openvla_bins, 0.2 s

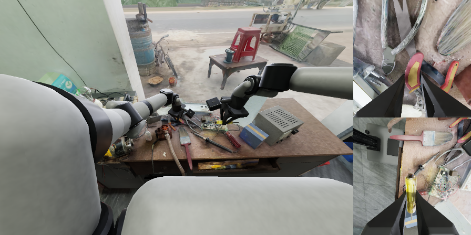R 199 17 515, -17 71 68, -17 -71 69, 15. L 10 7 787, 9 66 74, -54 66 -52, 29. Base. Camera 606, 0 -69 -72

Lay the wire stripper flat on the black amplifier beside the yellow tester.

128 128 128 128 128 128 24 133 123 117 127 129 126 51 128 128 128
